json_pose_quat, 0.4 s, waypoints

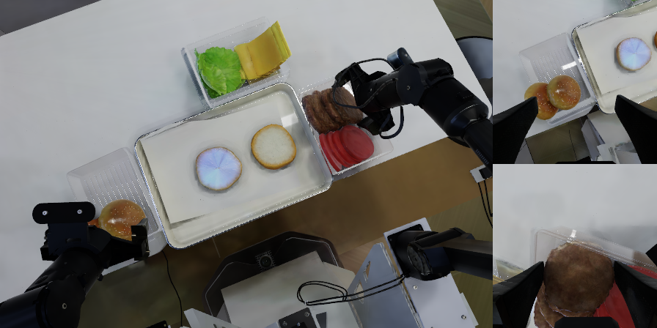R 329 -265 49, 26 12 -96, -91 -29 -28, 90. L 236 239 167, 39 -13 -91, -31 -95 0, 99. Camera 162 27 756, 17 -6 -98, -34 -94 0
{"right": {"position": [0.329, -0.265, 0.049], "rotation": [0.126, -0.801, 0.580, -0.070], "gripper": 0.090}, "left": {"position": [0.236, 0.239, 0.167], "rotation": [0.035, 0.965, -0.154, 0.209], "gripper": 0.099}}

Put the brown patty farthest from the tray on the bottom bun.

{"right": {"position": [0.329, -0.264, 0.085], "rotation": [0.127, -0.802, 0.579, -0.071], "gripper": 0.075}, "left": {"gripper": 0.100}}
